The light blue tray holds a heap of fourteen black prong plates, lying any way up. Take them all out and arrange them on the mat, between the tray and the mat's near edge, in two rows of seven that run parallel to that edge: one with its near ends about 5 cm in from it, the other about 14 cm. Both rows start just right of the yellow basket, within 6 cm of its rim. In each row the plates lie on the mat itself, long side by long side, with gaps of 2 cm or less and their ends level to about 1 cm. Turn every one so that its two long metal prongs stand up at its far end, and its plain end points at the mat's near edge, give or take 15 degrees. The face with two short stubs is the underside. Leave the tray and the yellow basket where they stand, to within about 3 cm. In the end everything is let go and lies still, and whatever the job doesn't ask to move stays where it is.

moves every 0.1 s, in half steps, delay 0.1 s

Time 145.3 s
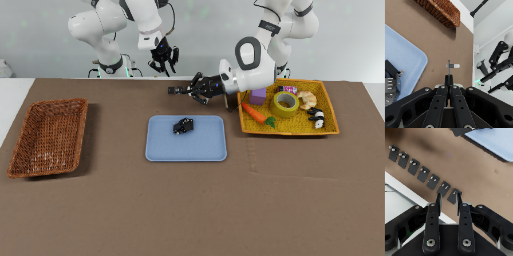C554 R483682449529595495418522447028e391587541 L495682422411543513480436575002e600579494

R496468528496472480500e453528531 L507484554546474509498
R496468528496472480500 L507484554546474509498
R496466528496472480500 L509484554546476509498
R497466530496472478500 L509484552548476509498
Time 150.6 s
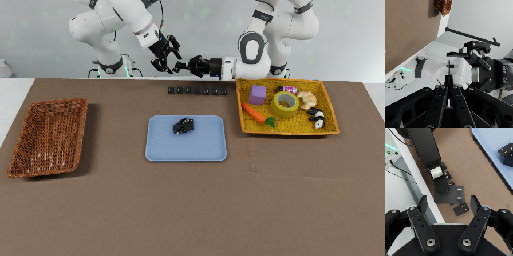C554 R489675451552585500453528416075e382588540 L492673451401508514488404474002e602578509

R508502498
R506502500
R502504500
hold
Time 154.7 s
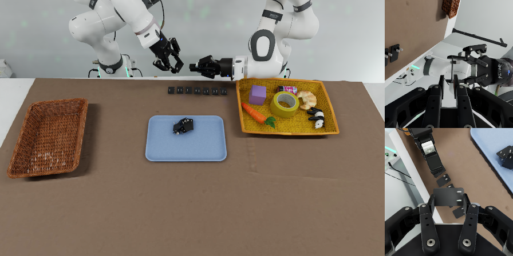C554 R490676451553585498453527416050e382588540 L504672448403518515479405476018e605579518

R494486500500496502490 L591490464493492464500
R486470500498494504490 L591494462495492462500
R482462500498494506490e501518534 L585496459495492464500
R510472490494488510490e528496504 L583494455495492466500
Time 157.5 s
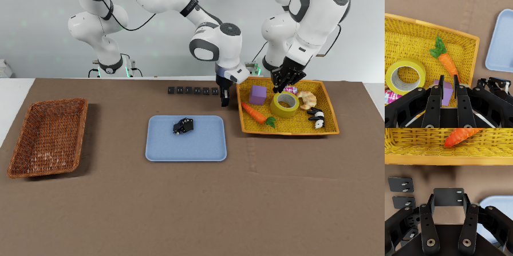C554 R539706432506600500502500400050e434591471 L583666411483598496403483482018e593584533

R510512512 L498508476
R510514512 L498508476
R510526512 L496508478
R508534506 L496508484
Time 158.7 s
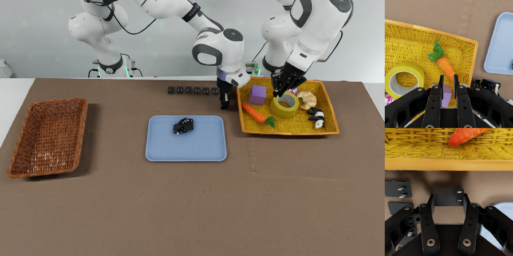C554 R540713434502600500502500400050e437594468 L582668407482598498403482482018e594582527

R510514498 L502498508
R510508498 L502498508
R510504498 L502498508
R510502498 L502498508
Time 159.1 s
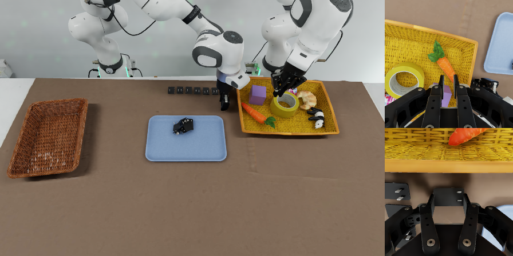C554 R540715434502600500502500400050e438595468 L582667407482598498403482482018e594582527

R510502498 L502502508
R506504500 L502504508
R502504500 L500504506
L500502504
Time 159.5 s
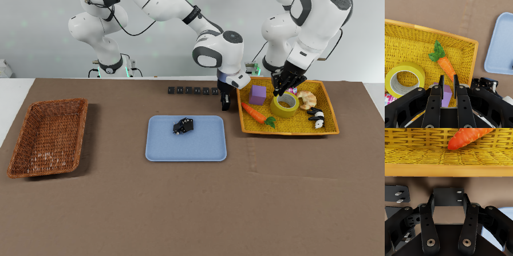C554 R541715433504600500503500400050e438595467 L582667408483598497403482482018e594583528

hold
hold
R496500502
R496500502
R496500502
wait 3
R496498500498500500514
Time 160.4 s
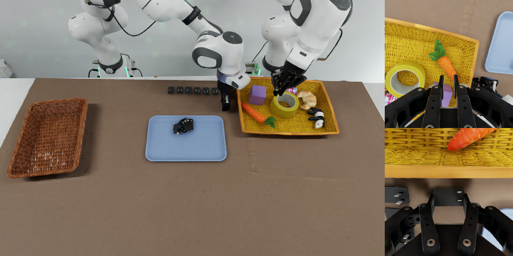C554 R541715433504600500503500400050e438595467 L583667408483598498403483482018e594583529

R496498500498500500513
R496498500500500500513
R496498500500500500509
R498496500
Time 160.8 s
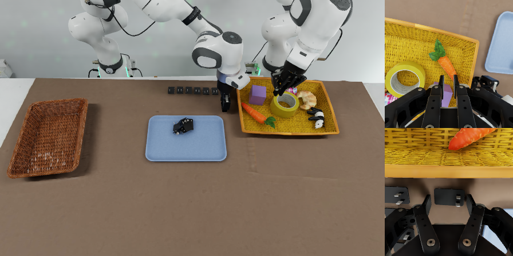C554 R541716434504600500503500400063e438595467 L583667408483598498403483482018e594583529

R498494498
R498494498
R498494498
R498496500
hold
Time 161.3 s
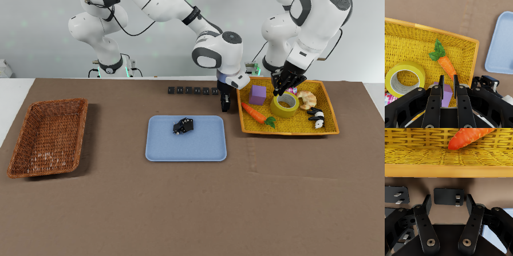C554 R541715433504600499503499400063e438595467 L583667408483598498403483482018e594583529

hold
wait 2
R498476502
R498454500
R488428498502504500500
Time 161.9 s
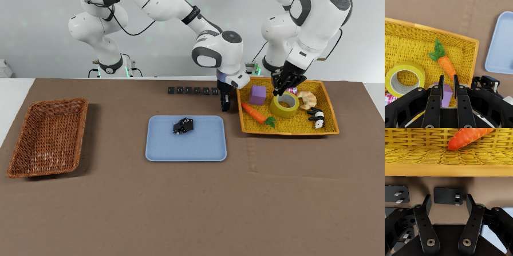C554 R541714433505600499503499400063e437594468 L582667408483598498403483482018e594583529

R476410498502508500500
R478428500504506502500
R456440497504508500500
R438456493506512500500
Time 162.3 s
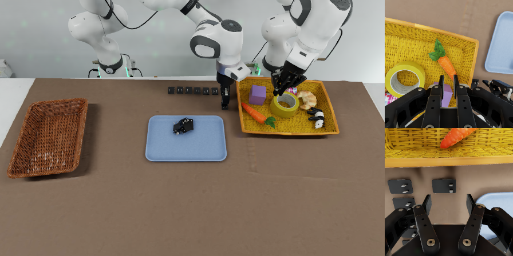C554 R539703431505600497497497400063e433590473 L583667408483598498403483482018e594583529

R420460487508514498500
R430468489506510500500
R428468489504512498500 L484504500
R426470491504514498500 L468508501500502500500
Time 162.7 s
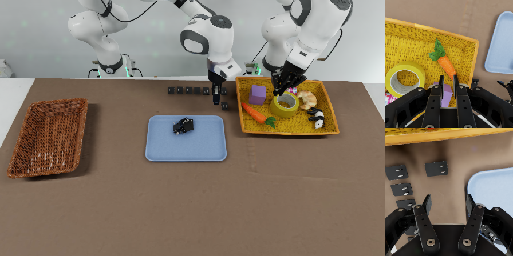C554 R530698428506600498488499401063e428585479 L582667408483598498403482482018e594583529

R418470489506516498500 L454512501
R432474489504510498500 L458512499
R428474485504512496500 L444516497498502498500
R424474485504514496500 L430520495496504496500
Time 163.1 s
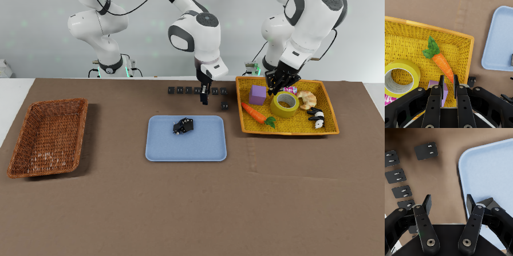C554 R519694425507600499478501402063e422582486 L577668410483598499403483485018e594583529

R416474481504516496500 L416522495494506496500
R432476485502510496500 L428520495494504496500
R430476485502512496500 L426522495494506496500
R428476487504512496500 L422522493494510496500
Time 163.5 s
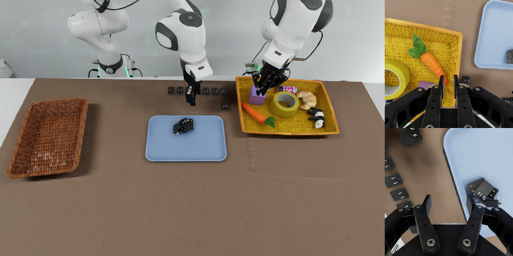C554 R507691421508600499469502405063e418579493 L567670411486599497402485489018e593583530

R420474483504514496500 L412524492494512496500
R434478487504510496500 L424522491494510498500
R432476487504512496500 L420522491494514496500
R430476489506512496500 L416522491494516494500
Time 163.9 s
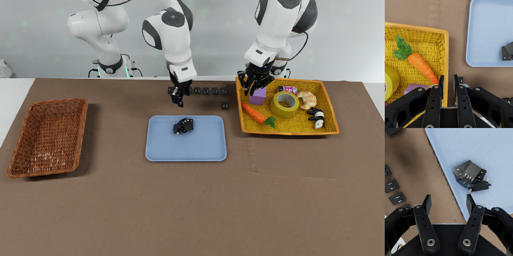C554 R496689417509600499460503408063e414578499 L556672412489599494401489496018e592584531

R420476485506514496500 L406524490494520492500
R436478489506510498500 L422522489494516494500
R434478489506512496500 L428522487494520492500
R434478489506512496500 L430522487494522490500
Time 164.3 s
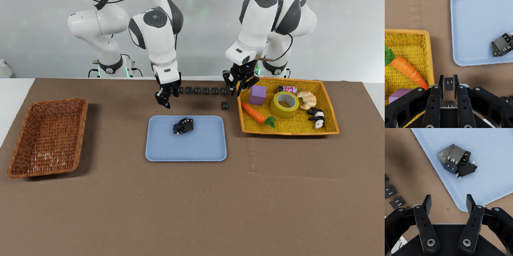C554 R484686413510599499451504413063e411578503 L544674413491599491400492506018e591584529

R424476485506514496500 L422522487494526486500
R438478489506510496500 L432520487494520490500
R436478489506510494500 L434518487494520490500
R434478487506512494500 L438518485494522490500
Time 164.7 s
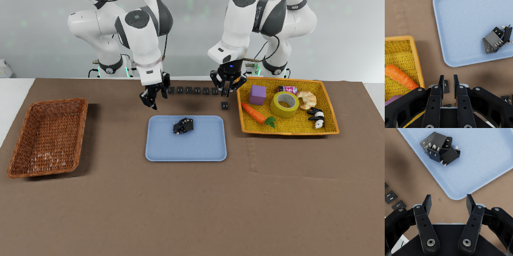C554 R473684409511599499443506418063e409577507 L535676414497599488402499518018e590583526

R424476483506514494500 L434518485494526488500
R440478489506510496500 L442516483496520490500
R440478487506510494500 L442516481496520490500
R438478487506512494500 L442514481496522490500
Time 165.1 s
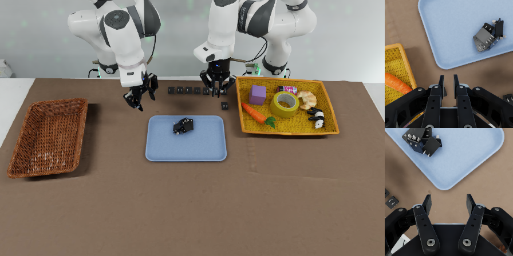C554 R461682405512599500435508424063e407577509 L527678415502599485405507529018e589582522

R428476483506514494500 L436516481496526488500
R442478487506510494500 L442512483496520492500e509488424
R440478485506510494500 L440512485498520494500
R438476483506512494500 L438512485498524494500
